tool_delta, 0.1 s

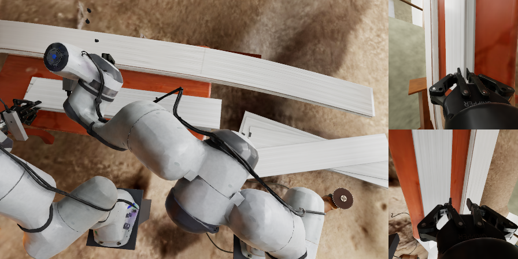R -316 734 434, 2 92 38, 10 -38 92, 48. L -726 901 385, 35 58 73, -9 80 -59, 19. Camera 948, 0 96 28, 100 0 0

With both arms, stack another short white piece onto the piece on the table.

R494491507501500499500 L507512499499500498519
